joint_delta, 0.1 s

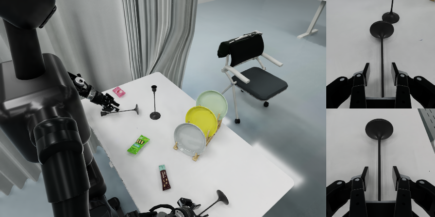R joints -11 -32 74 72 47 -5 -4, 334 -437 58, 76 -2 -65, -3 -100 0, 43. L joints 10 46 -58 -84 -44 -2 6, 310 311 59, 67 -35 -65, -47 -88 -1, 43. Camera 41 -600 901, 41 61 -68, 83 -56 0

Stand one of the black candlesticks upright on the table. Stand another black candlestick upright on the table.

R545531479423482525481491 L465455520563520485515490
